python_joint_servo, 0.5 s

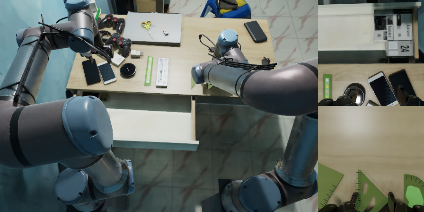R joints -69 -115 -109 -45 90 203, 572 -234 16, 0 0 -100, -2 -100 0, 53. L joints -76 -94 -104 -73 90 16, 520 300 213, 0 0 -100, 3 100 0, 72. Camera -84 -6 997, 45 4 -89, 5 -100 -2
right.servo_j([-1.208, -2.014, -1.910, -0.779, 1.566, 3.542])
right.gripper.move(0.053)
left.servo_j([-1.331, -1.639, -1.811, -1.267, 1.574, 0.282])
left.gripper.move(0.072)

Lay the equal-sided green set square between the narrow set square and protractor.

right.servo_j([-1.208, -2.021, -1.910, -0.775, 1.566, 3.543])
right.gripper.move(0.013)
